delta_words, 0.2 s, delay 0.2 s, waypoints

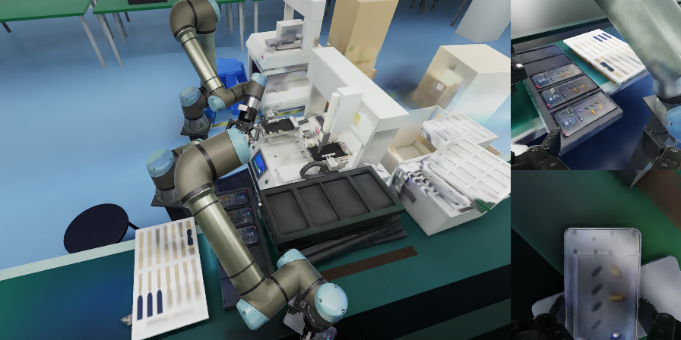R 179 948 148, 0 100 -1, 51 1 86, 75. L -76 738 786, -30 61 -73, -93 -1 38, 87. Camera 963, 0 75 66, 100 0 0

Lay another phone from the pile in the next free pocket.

R left 18 up 57 near 6 ccw 8 close 40 L right 0 tipaway 0 open 1
